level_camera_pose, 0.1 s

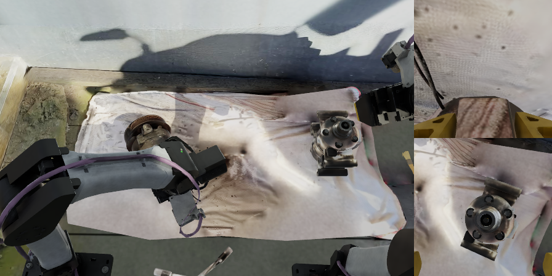R 341 532 371, -24 85 47, 94 7 35, 85. L -92 780 297, -21 93 30, -87 -4 -49, 39. Camera 822, 0 88 48, 100 0 0
R585633343476585547594507535085 L477695324479593530413496451039

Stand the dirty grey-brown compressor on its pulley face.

L481685329483596522419499442000
